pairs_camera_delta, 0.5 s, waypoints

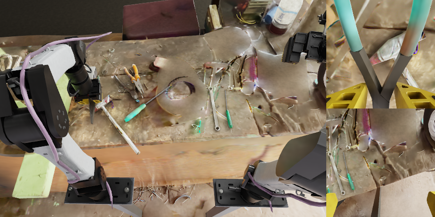R 366 -115 528, 16 9 98, 96 21 -18, 94. L -254 -28 765, 0 49 87, 99 -11 6, 28. Camera 710, -4 -51 -86

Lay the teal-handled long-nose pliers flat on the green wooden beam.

R: position x=+0 y=+0 z=+0 rotation rx=+0.0 ry=+0.0 rz=-0.1 grip=+1 | L: position x=-134 y=+57 z=-29 rotation rx=-3.0 ry=-1.3 rz=+6.5 grip=-28
